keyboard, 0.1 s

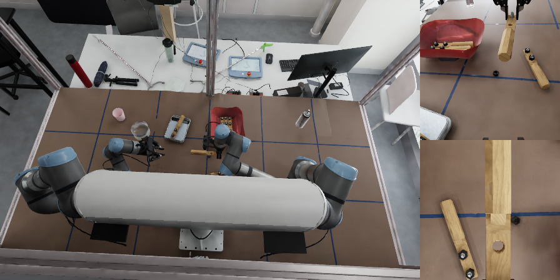R 78 1417 565, 0 100 -1, 7 1 100, 26. L -271 1404 568, 70 70 16, 12 10 -99, 34. Camera 1609, 1 91 42, 100 -2 0

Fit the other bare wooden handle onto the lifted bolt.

R> d3 f21 w1 q2 x26 L> a18 f22 w9 k1 e1 j6 x1
